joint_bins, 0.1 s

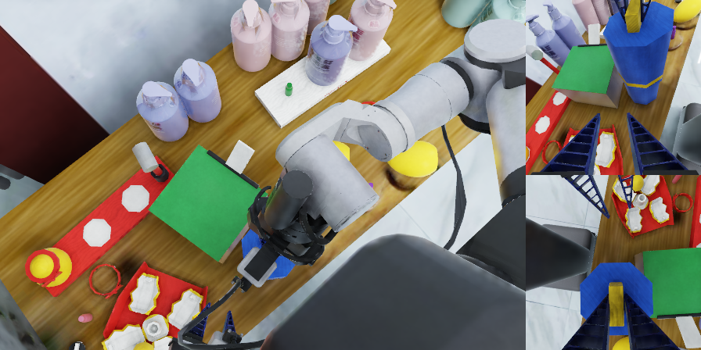R joints -47 -52 55 -135 -63 80 -105, 211 -52 242, -6 38 -92, 99 16 1, 20. L joints 10 66 -53 -135 -20 20 66, 195 80 201, 48 -66 -57, -87 -41 -26, 36. Camera 173 -1 1135, 15 -14 -98, -68 -73 0

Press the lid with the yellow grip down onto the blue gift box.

128 128 128 128 128 128 127 89 128 128 128 128 128 128 128 90
